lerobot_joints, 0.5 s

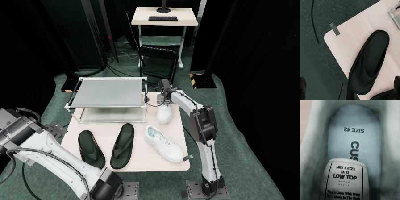R joints 22 131 112 -45 14 22, 524 -63 86, 48 -7 -87, -7 -100 4, 86. L joints 60 76 97 -83 0 0, 141 468 311, 23 40 -89, 86 -51 0, 98. Camera -52 65 816, 63 -1 -78, -2 -100 0
{"right_j1.pos": 22.1, "right_j2.pos": 131.2, "right_j3.pos": 111.9, "right_j4.pos": -45.0, "right_j5.pos": 14.4, "right_j6.pos": 22.3, "right_grip.pos": 88, "left_j1.pos": 60.0, "left_j2.pos": 76.4, "left_j3.pos": 97.3, "left_j4.pos": -83.4, "left_j5.pos": 0.3, "left_j6.pos": 0.4, "left_grip.pos": 100}

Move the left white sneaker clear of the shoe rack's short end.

{"right_j1.pos": 21.4, "right_j2.pos": 110.4, "right_j3.pos": 85.5, "right_j4.pos": -28.8, "right_j5.pos": 0.9, "right_j6.pos": 0.7, "right_grip.pos": 46, "left_j1.pos": 60.0, "left_j2.pos": 76.4, "left_j3.pos": 97.3, "left_j4.pos": -83.4, "left_j5.pos": 0.3, "left_j6.pos": 0.4, "left_grip.pos": 100}
